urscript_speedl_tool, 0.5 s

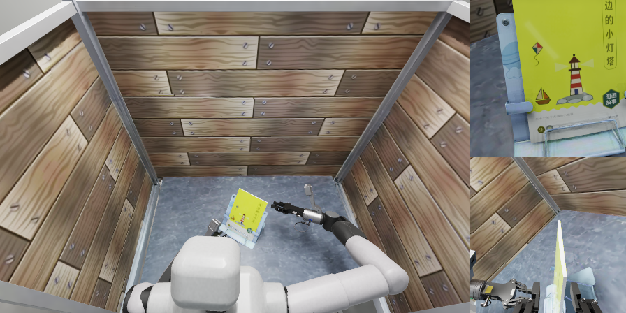R 202 953 514, -91 17 39, 41 59 69, 35. L -62 1121 431, 48 62 62, 79 0 -62, 21. Camera 1173, 0 75 66, 100 0 0

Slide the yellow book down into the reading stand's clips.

speedl(in_tool([0.001, 0.000, -0.003, 0.00, 0.00, 0.00]), a=5) # right
rq_move(129) # right
speedl(in_tool([0.000, 0.000, 0.000, 0.00, 0.00, 0.00]), a=5) # left
rq_move(176) # left
